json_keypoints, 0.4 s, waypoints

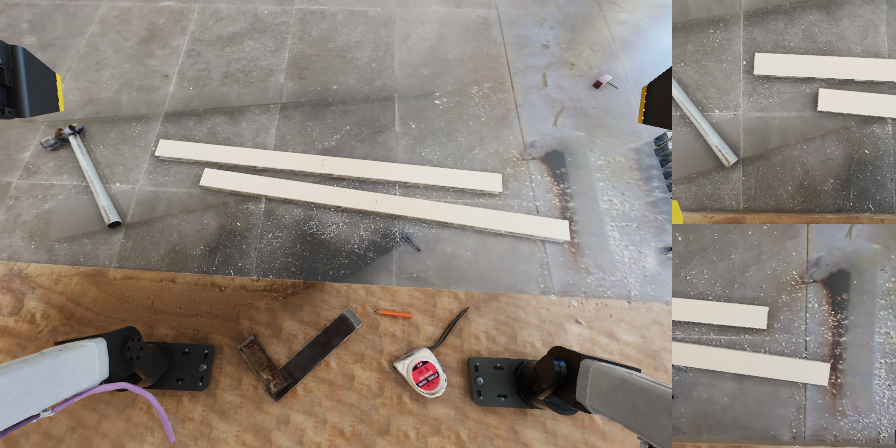R 281 -353 335, 48 0 -88, 2 -100 1, 93. L 275 354 341, 50 0 -87, 0 -100 0, 93. Camera 54 -4 577, 35 3 -93, 4 -100 -2
{"right": {"points": [224.1, -352.6, 440.6, 280.3, -296.6, 334.3, 282.5, -409.6, 335.9]}, "left": {"points": [215.6, 354.1, 445.4, 275.2, 297.9, 341.0, 275.5, 410.9, 341.6]}}

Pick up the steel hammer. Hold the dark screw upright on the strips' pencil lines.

{"right": {"points": [227.7, -344.6, 430.4, 283.6, -320.2, 323.7, 285.5, -373.7, 325.9]}, "left": {"points": [233.5, 365.2, 439.6, 307.4, 345.2, 342.7, 305.0, 403.3, 346.4]}}
